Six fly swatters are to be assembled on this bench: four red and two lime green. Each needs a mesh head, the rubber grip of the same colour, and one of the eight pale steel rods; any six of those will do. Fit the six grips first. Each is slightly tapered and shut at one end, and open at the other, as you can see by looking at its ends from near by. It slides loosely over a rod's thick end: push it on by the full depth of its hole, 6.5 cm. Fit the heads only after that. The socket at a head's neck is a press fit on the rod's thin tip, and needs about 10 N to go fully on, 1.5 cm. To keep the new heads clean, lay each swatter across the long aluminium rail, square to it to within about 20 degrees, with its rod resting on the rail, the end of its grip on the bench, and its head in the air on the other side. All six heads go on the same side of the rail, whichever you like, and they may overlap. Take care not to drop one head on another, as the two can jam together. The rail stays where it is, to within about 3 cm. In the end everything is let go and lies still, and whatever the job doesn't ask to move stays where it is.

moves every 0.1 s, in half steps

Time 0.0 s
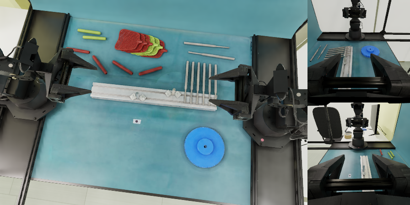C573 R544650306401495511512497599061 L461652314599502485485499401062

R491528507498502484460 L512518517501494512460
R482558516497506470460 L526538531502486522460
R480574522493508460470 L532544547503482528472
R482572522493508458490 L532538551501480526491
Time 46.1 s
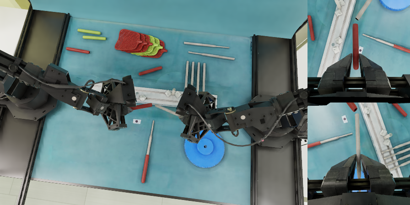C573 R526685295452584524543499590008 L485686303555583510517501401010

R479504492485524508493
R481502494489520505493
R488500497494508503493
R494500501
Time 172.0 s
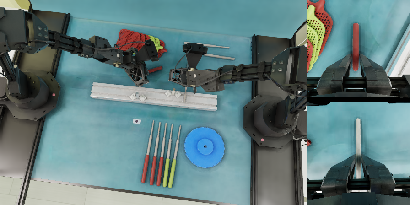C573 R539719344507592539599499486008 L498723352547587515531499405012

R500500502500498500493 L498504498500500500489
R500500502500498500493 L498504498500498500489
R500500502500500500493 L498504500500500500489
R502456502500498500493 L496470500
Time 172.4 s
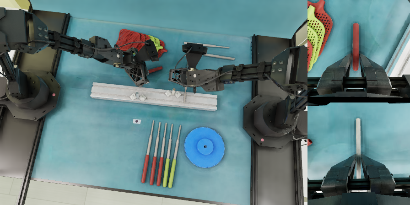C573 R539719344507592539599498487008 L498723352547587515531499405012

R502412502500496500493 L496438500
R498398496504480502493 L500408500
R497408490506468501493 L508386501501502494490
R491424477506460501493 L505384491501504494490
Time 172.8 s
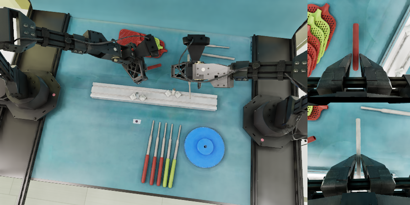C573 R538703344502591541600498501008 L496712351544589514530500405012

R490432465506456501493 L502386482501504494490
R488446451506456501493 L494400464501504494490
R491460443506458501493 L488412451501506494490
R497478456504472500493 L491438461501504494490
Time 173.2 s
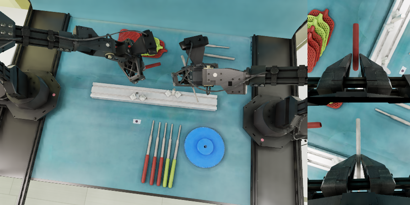C573 R535693336489590543597499526008 L495698345545588512527499404012

R497486454504470502493 L485454455501502494490
R494490448504466502493 L478464444502502496490
R495494454504470500493 L478472452
R492494449504468500493 L476476446502506498490
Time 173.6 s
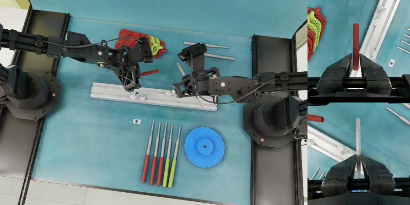C573 R534690328481589542590499543008 L492694335547588511525499403012

R492494445506464501493 L471476443
R493496455504472502493 L477478454
R492496451504470502493 L476480446502506498490
R492496445504466502493 L471480443
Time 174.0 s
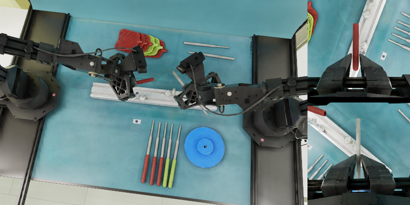C573 R532688320472587540581499559008 L487691326547588511524499403012

R495498454504470502493 L477482454
R492498449504468502493 L476480446502506498490
R492496445504464502493 L474480445
R493498453502472502493 L476482452
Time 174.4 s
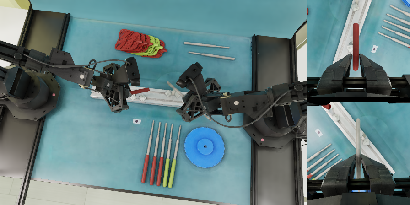C573 R530686311462586536568499574008 L483689315547588510521499402012

R495498452502472502493 L478482452502504498490
R495500456502472502493 L481484456502504498490
R493500453502472502493 L481484454
R496502466500482502493 L488486469
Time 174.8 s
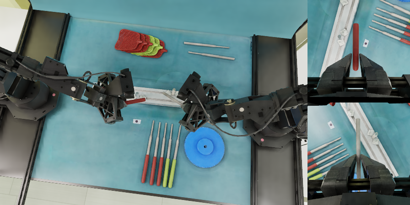C573 R528685303456584530555499583008 L480688307547588509519500402012

R493502473500484500493 L504488483
R491502475502484500493 L517486490
R489502473502486500493 L523484489502500496490
R487500475500486502493 L523486489
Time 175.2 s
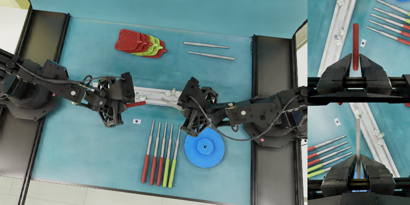C573 R527685300453584527548499588008 L481687304547588509519500402012

R486500480500488502493 L521488492
R484498480500490502493 L519488494500502498490
R486498483500492500493 L515488494
R488500487 L512490497
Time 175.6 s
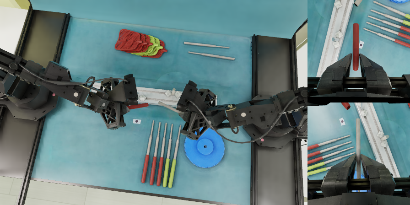C573 R526684298451584525544499590008 L483686303547588508518500402012

R491502491 L512490499
R491504493 L510490499
R491504493 L510490501
R491504493 L510490501
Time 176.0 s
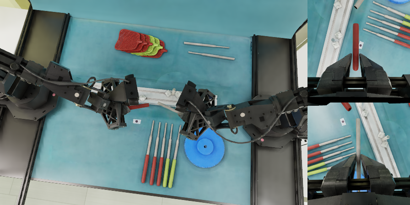C573 R525684297451584525543498590008 L483686303547588508518500402012

R491504493 L510492501
R491504493 L510490501
R491502493 L510492501
R491502493 L510492501
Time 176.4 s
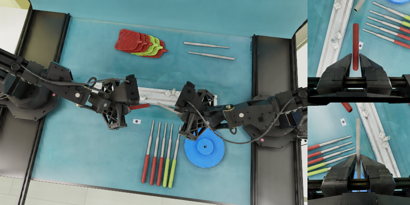C573 R525684297451584525543499590008 L484686303547588508518500402012

R491502495 L510492501
R494502497 L510490501
R496500498 L510490501
L508492501
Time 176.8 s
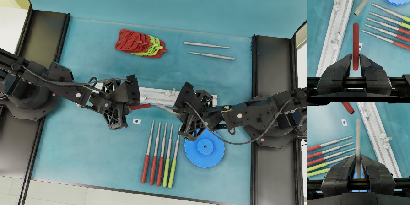C573 R524684297451584524543499590008 L485686302548587508518499402012

L504496502
hold
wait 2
R487500495496506502493
R475498491493514505493
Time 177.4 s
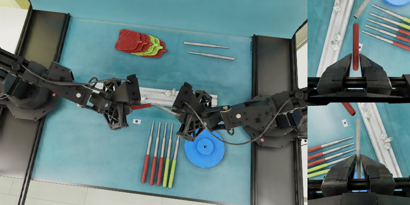C573 R522684296451584524545500589008 L485685302548587508518500402012

R477498493493512505493
R486500498496504502493
R494498503
R496498504
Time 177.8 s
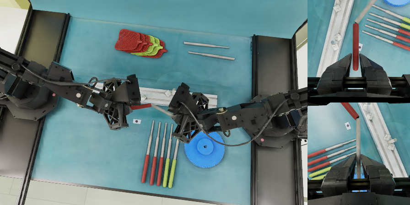C573 R520684295450584524547503588008 L485685302548587508518500402012

hold
R498498504
R500500504
R500500504
R500500504506494497493
R500500504511484495493
R500500502513480492493
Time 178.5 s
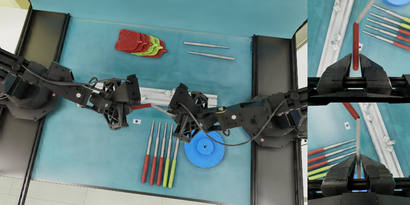C573 R520684296451584524542498591008 L485685302548587508518500402012

R500500500511482495493
R498500496506490497493
R497500494502494500493
R498500498502492502493 L500500504500504498490
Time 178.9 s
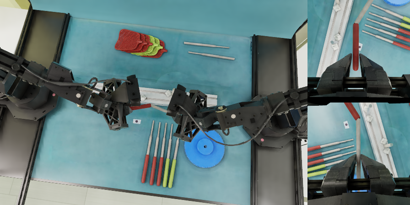C573 R520684296451584525537494593008 L485685302548587508517500401012

R498500500502488502493 L501498506500508498490
R501502506500484502493 L499500512500512498490
R501502512500480504493 L500498516500516496490
R502500514501480506493 L500496520499520494490
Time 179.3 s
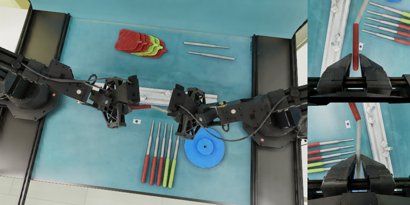C573 R520685298449584520527493596008 L485686303549587504507501400012

R503500512499480508493 L502496518497520494490
R503500512497482508493 L502496516497520494490
R503500512495484509493 L502496516497518494490
R501500510495486507493 L502496516497516494490
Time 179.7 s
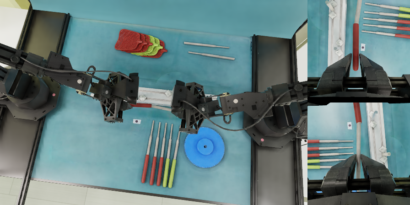C573 R520685300444582513516495599008 L485686306551586497493501400012

R503502508495488507493 L500498514498514496490
R503504506494494505493 L495500511496510498490
R498504502492500503493 L495502507496506498490
R500504500494502501493 L494502503
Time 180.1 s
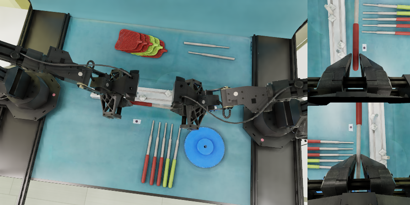C573 R519685302442581509512498599008 L486686308552585493486500401012

L496502500
L496502498
L496500500
L496500500
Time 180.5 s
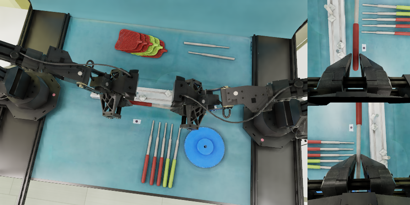C573 R519685302441581509513499599008 L486686307552585492486499401012

R504504500
R504504498
R504502498
R504502500
R504504500 L498504500
R504504500 L498504500
R502502500
R504504500
R504504500
hold
R488500501 L512500499
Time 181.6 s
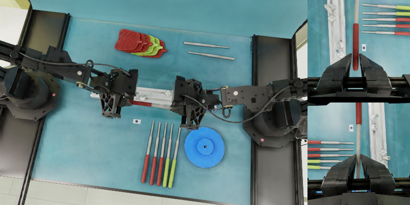C573 R519685302441580508513499599008 L485686308552585492486499401012

R478500502 L522500498
R478500502 L524500497
R472492503 L528492497
R470488503 L532488496
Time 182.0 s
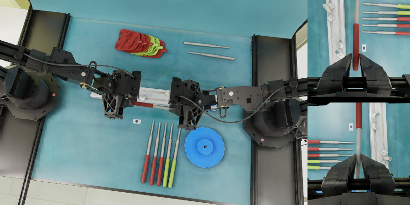C573 R517687302443582508513499599008 L487687307551586492486499401012

R468486504 L532488494
R468486504 L530490497
R470486503 L530492497
R468486504 L530492497
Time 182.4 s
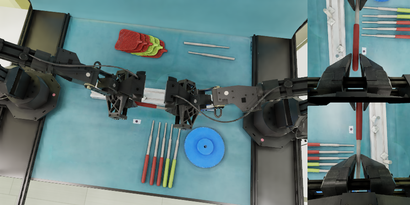C573 R515687302444582508513499599008 L490687307551586492486499401012

R474486505 L526490497
R480484504 L520490496
R482484502 L516490498
R484484502 L514492498
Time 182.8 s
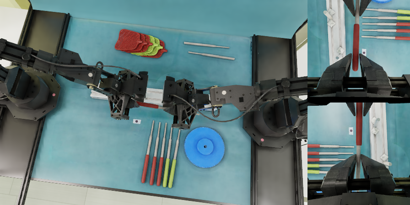C573 R514687302444582508513499599008 L491687307551586492486499401012

R484484502 L514492498
R484484502 L514492498
R488488501 L510494499
R492492501 L506496497
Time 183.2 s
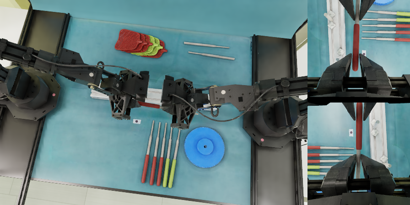C573 R512687302443582508513499599008 L492686307551585492486499401012

R494494501 L504498498
R494494501 L504496498
R494492499 L504496498
R494492499 L504496498
R494492501 L504496498500500498525
R494492501 L504496498500500498525
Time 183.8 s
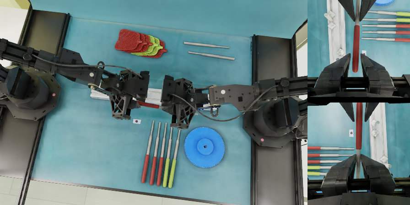C573 R512686302442581508513499599008 L493686307552585492486499401025

R496494500 L504496498500500498518
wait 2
L498502500
L498502500
L496478517
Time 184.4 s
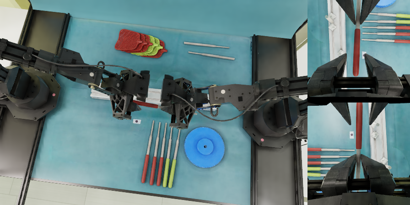C573 R511685302441581508513499599008 L493685307552585492486499401035

L494454535
L494444539
R519510508500506498493 L490460553
R536520512500512498493 L484482568500502496500
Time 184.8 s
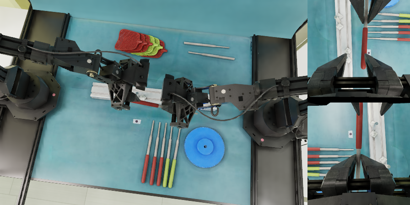C573 R513686304442581510515499599008 L492679314552585492485500401035

R546524515500516500493 L481494579
R540518518500522500493 L473508582498502500500
R534512518500526500493 L473514580
R528510517500526498493 L472518576498502500500
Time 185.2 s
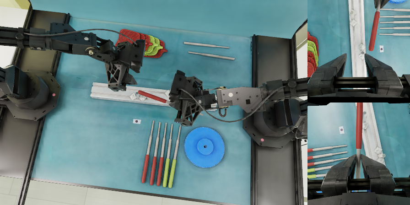C573 R519688307444581518530500595008 L490680329553585491483500401035

R526510517502526498493 L470520574
R528510517502528496493 L472518574498502500500
R526508519502528496493 L472518574
R526508519502528498493 L472520572496502500500
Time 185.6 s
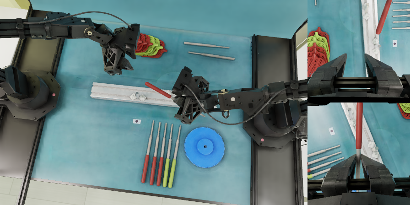C573 R523689311449581528547500588008 L486682343554584491481501402035

R527508521500528498493 L470524572
R527508521500528498493 L470530572494502503500
R527508521500528496493 L472530572494502503500
R527508521502528496493 L474528571494502503500
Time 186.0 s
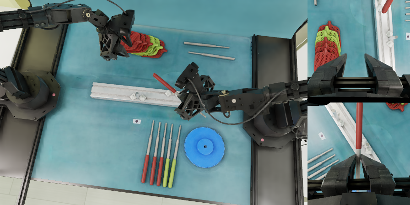C573 R527690315455582536563500578008 L482686357554584489479500402035

R527508521502528498493 L476524571
R524508519502528498493 L478520573496502500500
R527510521500530496493 L480516573
R525510521500528496493 L480516573496502498500
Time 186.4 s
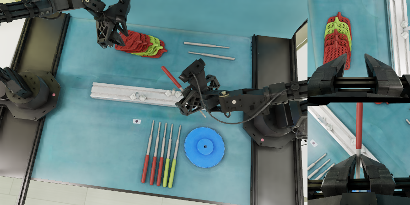C573 R531690319462582543576501565008 L478689370553584487478500403035

R525510523502530496493 L480518573
R523508526502530498493 L480520575496502498500
R523508526502530496493 L482520572
R523506526500532498493 L485536560498504496500
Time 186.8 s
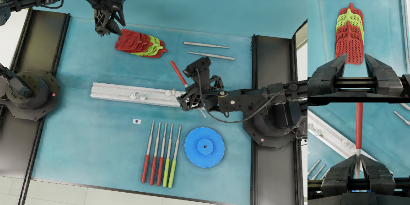C573 R535691322471582549586500550008 L475694384553584486476499403035

R524506530500534498493 L488552552498504496500
R519504528500532498493 L491554541
R522504530500536498493 L495530523
R526504533500542500493 L499508508
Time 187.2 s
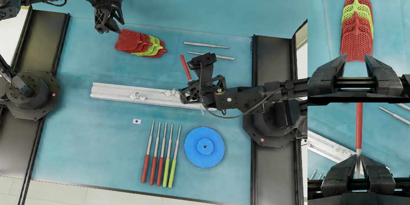C573 R539692327482583553595500531008 L473701390553583485475499403035

R530504537500546500493
R533506539500546498493 L502498498
R532506537500546498493 L502496498
R532506537500548498493
